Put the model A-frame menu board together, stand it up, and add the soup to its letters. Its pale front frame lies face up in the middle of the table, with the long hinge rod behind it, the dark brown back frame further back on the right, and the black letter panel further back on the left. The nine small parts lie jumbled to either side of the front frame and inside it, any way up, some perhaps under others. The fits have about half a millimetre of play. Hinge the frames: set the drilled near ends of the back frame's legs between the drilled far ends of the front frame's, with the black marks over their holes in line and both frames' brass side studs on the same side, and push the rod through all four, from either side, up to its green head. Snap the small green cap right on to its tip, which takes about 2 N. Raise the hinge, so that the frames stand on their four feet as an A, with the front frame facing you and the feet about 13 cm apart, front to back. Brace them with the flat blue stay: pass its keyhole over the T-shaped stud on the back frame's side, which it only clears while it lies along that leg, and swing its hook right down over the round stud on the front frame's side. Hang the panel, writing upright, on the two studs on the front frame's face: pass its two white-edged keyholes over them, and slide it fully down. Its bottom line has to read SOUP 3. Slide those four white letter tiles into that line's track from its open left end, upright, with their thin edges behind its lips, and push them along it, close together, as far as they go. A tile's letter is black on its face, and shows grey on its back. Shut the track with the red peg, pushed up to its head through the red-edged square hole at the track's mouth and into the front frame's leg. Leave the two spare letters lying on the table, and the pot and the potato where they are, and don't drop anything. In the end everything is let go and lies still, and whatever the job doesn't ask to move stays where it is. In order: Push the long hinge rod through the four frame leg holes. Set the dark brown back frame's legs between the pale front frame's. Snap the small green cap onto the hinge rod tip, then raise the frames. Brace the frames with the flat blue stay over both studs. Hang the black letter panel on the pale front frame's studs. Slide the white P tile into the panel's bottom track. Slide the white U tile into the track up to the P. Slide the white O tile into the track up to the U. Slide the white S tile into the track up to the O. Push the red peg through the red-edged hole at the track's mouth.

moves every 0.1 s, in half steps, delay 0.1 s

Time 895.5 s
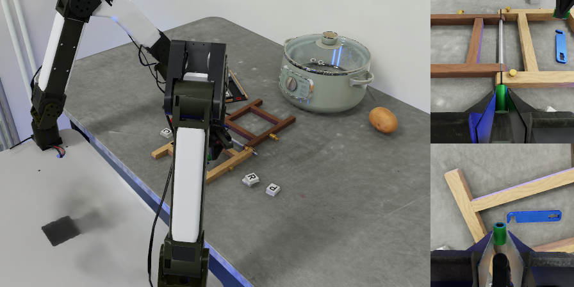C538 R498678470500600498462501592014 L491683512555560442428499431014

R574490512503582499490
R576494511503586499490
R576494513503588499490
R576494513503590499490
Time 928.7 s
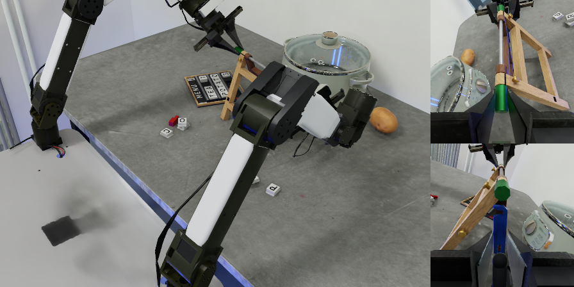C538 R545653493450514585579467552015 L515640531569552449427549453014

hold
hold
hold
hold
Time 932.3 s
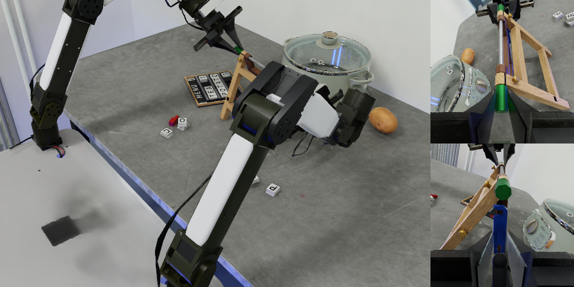C538 R544654493450515585579468552015 L515640531569552449427549452014

R506496495
R503496499
hold
hold
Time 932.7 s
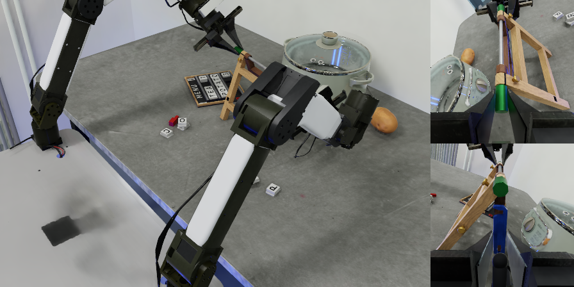C538 R546654493451515586580468551015 L515640531569552449427549452014

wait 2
R497500501503502499490
R496500505
R496498507
R497500510501502498490
R498504508
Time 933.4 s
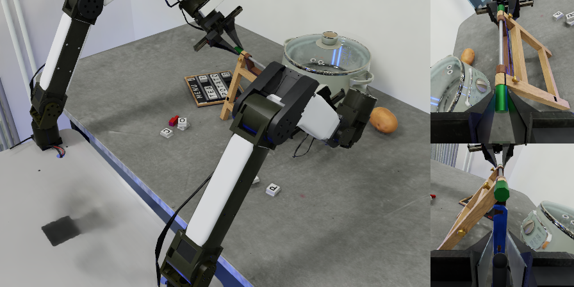C538 R545653493451514586579466551015 L515640531569552449427549452014

R500504508
R498504508
R498506508
R500506508
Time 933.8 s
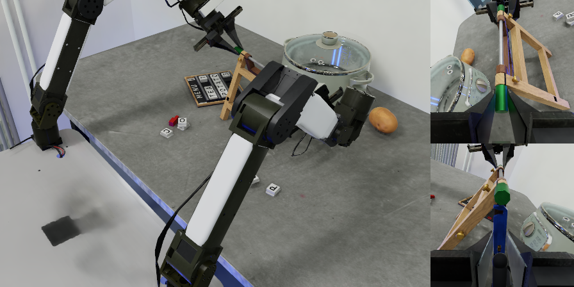C538 R544653494451514586579465550015 L515640531569552449427549452014

R500506506
R500506506
R500506506
R500506506
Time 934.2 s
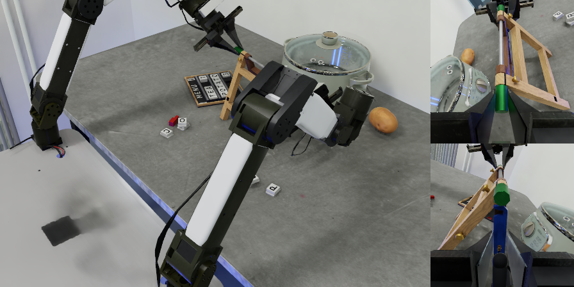C538 R544653494451514586579465550015 L515640531569552449427549453014

R500506506
R499504504
R499504502
R499504502
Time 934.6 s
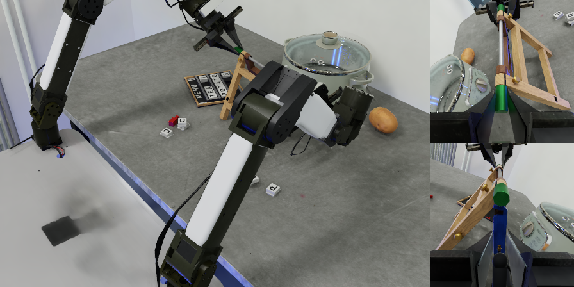C538 R544653495452514587579465550015 L515640531569552449427549452014

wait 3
R499504504
R496504507
R495502509
R493502508
R494504506 L501500496
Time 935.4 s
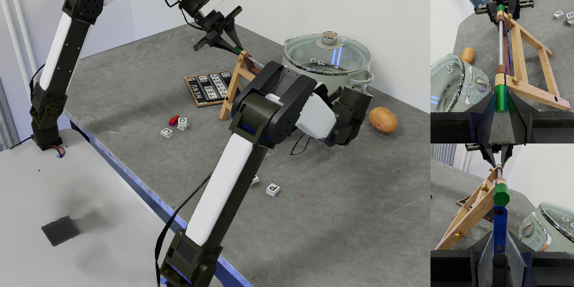C538 R544653495452514587579465549015 L515640531569552449427549452014

R494502505 L501500496
R494502505 L501498496
R494502505 L501498496
R494502505 L501498496
R494502505 L501498496
R495502503 L501498496
R495502503 L501498496
R495502503 L501498496
R496502501 L501500496
R496502501
R497502501
R496502501
R496502501
R497502501
hold
R497502501
R494504500510500486490
R492506500519500472490
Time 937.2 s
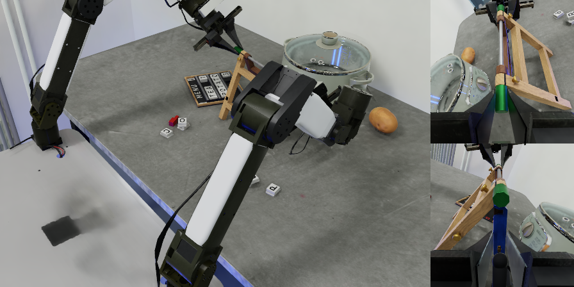C538 R544653496452513587579464549015 L515640531569552449427549452014

R490508497524500463490
R492508498523500461490
R492508498524502462490
R492510498524502462490
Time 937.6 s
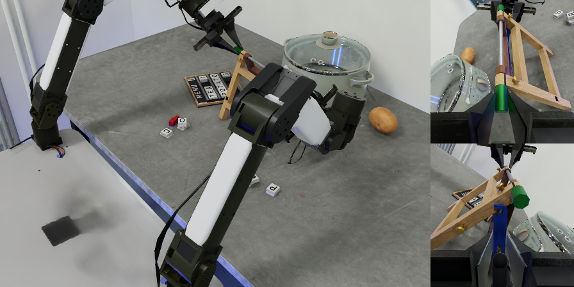C538 R543654495455511589569442543015 L515640531569552449427550452014

R491506495525500460490
R491508495525498460490
R491508495525498460490
R491508495525498460490
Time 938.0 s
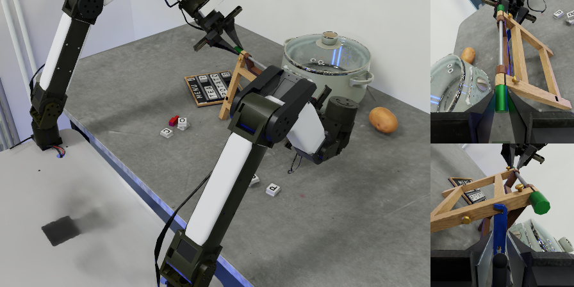C538 R542655495458508591553421531015 L515640531569552449427550452014

R491510495524498462490
R491510495524498462490
R493508496520498469490
R493506496516498476490
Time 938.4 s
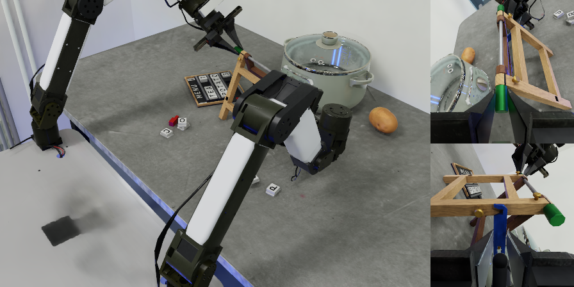C538 R541657494460504592532407518015 L515640531569552449427550452014

R492504498509496486490
R494502498505496491490
R494500498
R494500498
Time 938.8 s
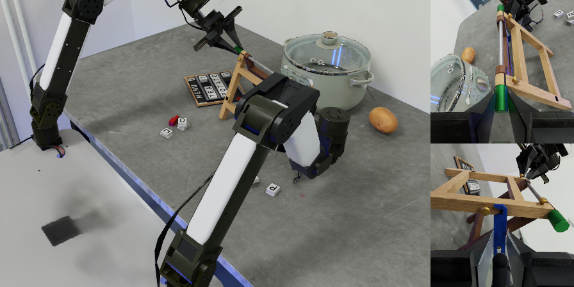C538 R541658494461503592524404513015 L515640531569552449427550452014

R494500498
R494500498
R496500499
R496500499
R496500499
R496500499
R496500499
R496500499
R496500499
R496500499
R496500499
R496502499507498492490
R496506499512498481490
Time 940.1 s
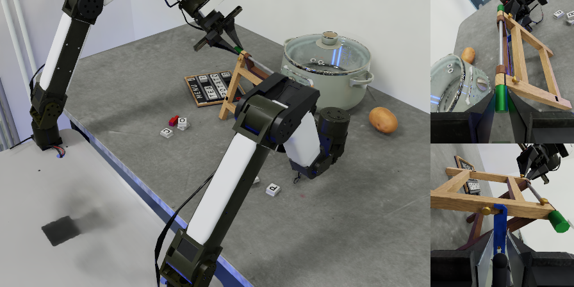C538 R541658494461503592523403513015 L515640531569552449427550452014

R496506501516498476490
R496506501514498475490
R496506499513498477490
R496508499516498476490
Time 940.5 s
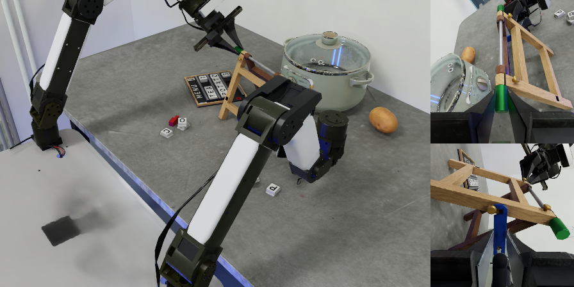C538 R541658494461500592511401505015 L515640532569552450428550452014

R494510498513498477490
R494510498510498482490
R494510498505498489490 L499498497
R492510498 L499498497
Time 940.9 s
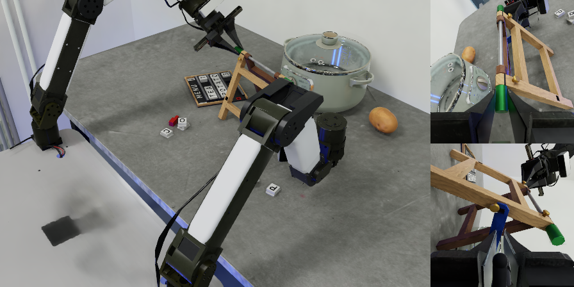C538 R542657494461497592498400496005 L515640532569552450428550452013

R492514500495496503500 L499498497
R492516500495496503500 L499498497
R492516500494496505500 L499498496
R492516500494496506500
